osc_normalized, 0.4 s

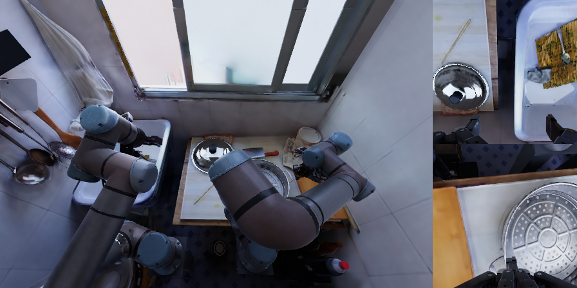R 314 -461 165, 3 17 -98, 20 96 18, 0. L 367 254 398, 46 -2 -89, 5 100 0, 88. Camera -88 -40 945, 63 0 -77, -2 -100 -1

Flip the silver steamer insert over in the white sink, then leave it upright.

[0.005, 0.012, -0.128, -0.015, 0.000, 0.010, 0.04, 0.000, 0.000, 0.000, 0.000, 0.000, 0.000, -1.00]
